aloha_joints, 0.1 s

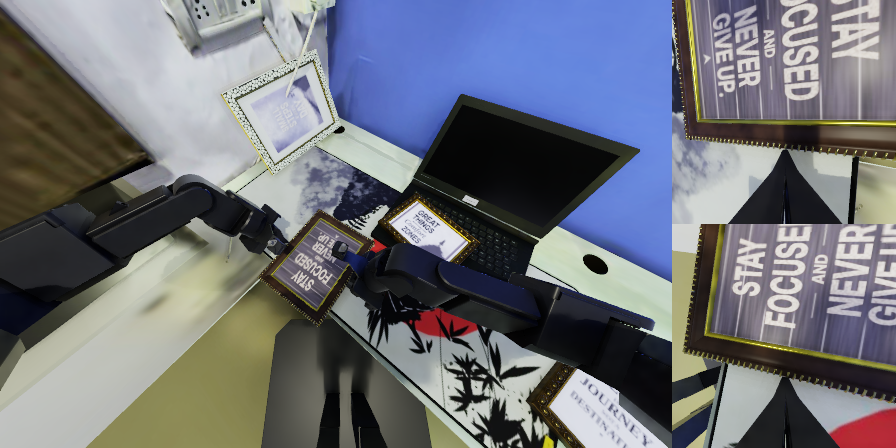R joints -19 30 66 -120 -41 -9 71, 328 -7 18, 2 47 -88, 87 -43 -22, 0. L joints 39 -47 -59 105 -11 -67 -5, 446 164 24, 5 -46 -89, -73 59 -35, 0. Torso joints 80. Base. Camera 219 25 494, 50 1 -86, 0 -100 -1
[0.679, -0.826, -1.025, 1.831, -0.184, -1.163, -0.095, 0.00, -0.330, 0.524, 1.153, -2.089, -0.717, -0.154, 1.240, 0.00, 0.080, 0.000, 0.000, 0.000]

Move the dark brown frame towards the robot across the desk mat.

[0.693, -0.834, -1.026, 1.835, -0.150, -1.185, -0.092, 0.00, -0.328, 0.540, 1.153, -2.118, -0.717, -0.169, 1.260, 0.00, 0.080, 0.000, 0.000, 0.000]
